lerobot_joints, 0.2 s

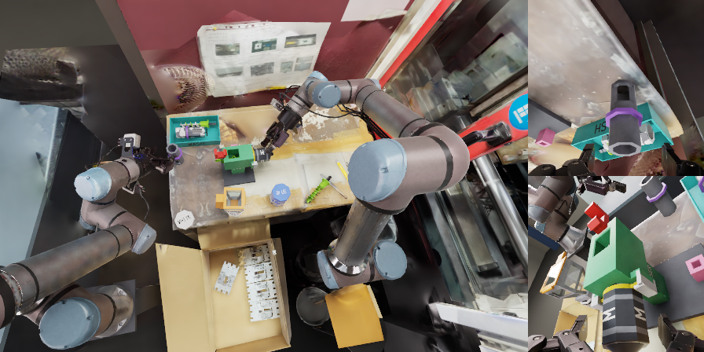R joints 89 -64 95 -77 -49 90, 457 -149 135, -52 66 -54, 72 1 -69, 75. L joints 48 -82 142 -194 -86 -3, 486 220 129, 57 -41 -71, 59 81 0, 70. Camera 63 10 982, 32 -15 -94, -17 -98 10
{"right_j1.pos": 89.0, "right_j2.pos": -63.8, "right_j3.pos": 95.2, "right_j4.pos": -76.8, "right_j5.pos": -48.8, "right_j6.pos": 89.5, "right_grip.pos": 86, "left_j1.pos": 48.3, "left_j2.pos": -81.6, "left_j3.pos": 141.6, "left_j4.pos": -194.2, "left_j5.pos": -85.9, "left_j6.pos": -3.4, "left_grip.pos": 80}

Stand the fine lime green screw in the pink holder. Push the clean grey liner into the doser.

{"right_j1.pos": 87.6, "right_j2.pos": -63.9, "right_j3.pos": 92.3, "right_j4.pos": -72.9, "right_j5.pos": -50.6, "right_j6.pos": 86.5, "right_grip.pos": 50, "left_j1.pos": 48.3, "left_j2.pos": -81.6, "left_j3.pos": 141.6, "left_j4.pos": -194.2, "left_j5.pos": -85.9, "left_j6.pos": -3.4, "left_grip.pos": 80}
